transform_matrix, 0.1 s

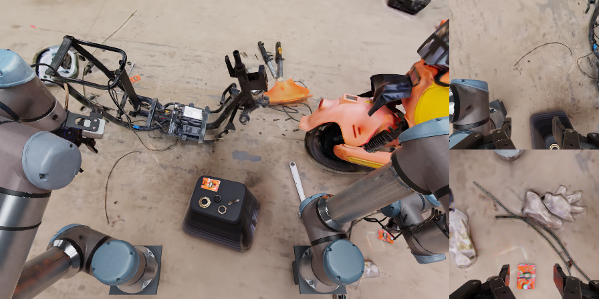R 190 -670 156, -2 -5 -100, 94 -34 0, 61. L 229 390 611, 0 0 -100, 92 -40 0, 57. Camera -91 31 1201, 51 -2 -86, 0 -100 2
right matrix: 0.335 0.942 -0.018 0.190 0.941 -0.336 -0.046 -0.670 -0.049 -0.002 -0.999 0.156; gripper: 0.061
left matrix: 0.399 0.917 -0.002 0.229 0.917 -0.399 -0.003 0.390 -0.003 0.000 -1.000 0.611; gripper: 0.057

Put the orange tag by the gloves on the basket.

right matrix: 0.346 0.938 -0.001 0.162 0.938 -0.346 -0.008 -0.742 -0.008 0.002 -1.000 0.090
left matrix: 0.399 0.917 -0.002 0.229 0.917 -0.399 -0.002 0.390 -0.002 -0.001 -1.000 0.611; gripper: 0.058
